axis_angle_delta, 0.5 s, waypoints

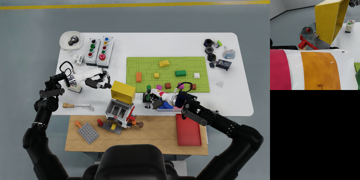R 398 -55 203, -26 92 -30, 96 21 -19, 35, tips -71 109 181, -80 173 201, -69 120 145, -87 120 134, -108 124 127. L 461 124 271, -52 -83 -20, 85 -51 -14, 17, tips -1 144 170, 5 186 182, 17 144 132, 32 153 122, 53 161 116. Camera 19 -29 1207, 41 2 -91, 2 -100 -2

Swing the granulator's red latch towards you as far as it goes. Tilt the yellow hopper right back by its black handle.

right position: 2.7 -0.2 1.3; rotation: -0.44 -0.58 0.69 9.1; gripper: 4.4; thumb: 0.0 0.1 0.0; index: 0.0 -0.1 0.0
left position: 1.1 -0.3 -0.5; rotation: 0.78 -0.50 0.39 1.0; gripper: 0.5; thumb: 0.0 0.0 0.0; index: 0.0 0.0 0.0
